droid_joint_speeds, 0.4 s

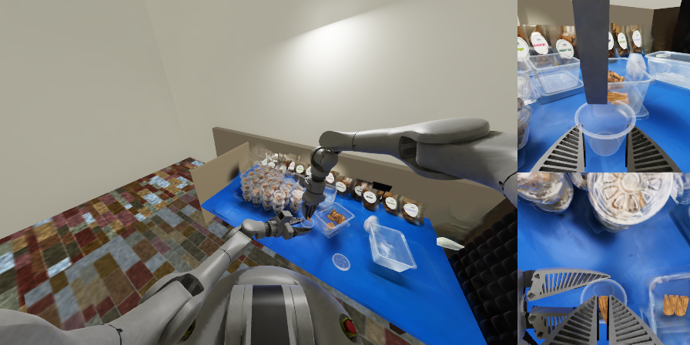R joints 44 -33 -115 -65 127 -69 -23, 538 -222 106, 1 0 -100, 35 -94 1, 11. L joints 33 3 33 -60 1 -2 -39, 529 -220 45, 34 -88 -34, -93 -36 0, 54. Base. Camera 35 26 693, 84 0 -54, 0 -100 0

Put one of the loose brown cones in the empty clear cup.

[0.08, 0.07, -0.24, 0.00, 0.03, 0.13, 0.14, 0.92, 0.00, 0.00, 0.00, 0.00, 0.00, 0.00, 0.00, 0.57, 0.000, 0.000, 0.000]
